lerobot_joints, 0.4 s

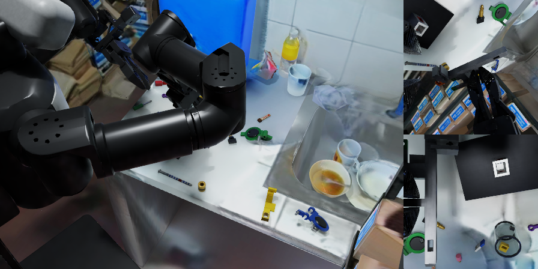R joints -98 -29 97 -118 -63 85 7, 453 -94 157, 35 -2 -94, 94 3 35, 10. L joints -23 27 -8 -107 11 82 -85, 411 95 180, -3 -92 -39, -68 -26 68, 30. Camera -143 -708 1068, 46 46 -76, 71 -70 0
{"right_j1.pos": -97.9, "right_j2.pos": -29.2, "right_j3.pos": 96.6, "right_j4.pos": -118.3, "right_j5.pos": -63.3, "right_j6.pos": 84.5, "right_j7.pos": 6.5, "right_grip.pos": 11, "left_j1.pos": -23.4, "left_j2.pos": 27.5, "left_j3.pos": -8.0, "left_j4.pos": -106.9, "left_j5.pos": 10.9, "left_j6.pos": 81.6, "left_j7.pos": -84.7, "left_grip.pos": 32}

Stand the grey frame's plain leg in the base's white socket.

{"right_j1.pos": -78.2, "right_j2.pos": -37.8, "right_j3.pos": 79.7, "right_j4.pos": -127.1, "right_j5.pos": -81.9, "right_j6.pos": 76.6, "right_j7.pos": -33.1, "right_grip.pos": 0, "left_j1.pos": -32.9, "left_j2.pos": 21.4, "left_j3.pos": -12.9, "left_j4.pos": -85.1, "left_j5.pos": 17.4, "left_j6.pos": 77.7, "left_j7.pos": -85.1, "left_grip.pos": 33}
